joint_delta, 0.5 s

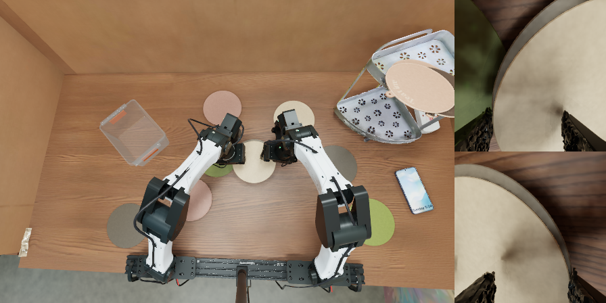R joints 13 118 85 -54 -19 16, 380 -104 54, 0 34 -94, -3 -94 -34, 51. L joints -26 124 91 -50 16 -27, 373 17 43, -2 -30 -95, -1 -95 30, 49. Camera 152 -10 945, 27 7 -96, 3 -100 -6

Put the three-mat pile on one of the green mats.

R617554607500457610499 L581445468490593613499
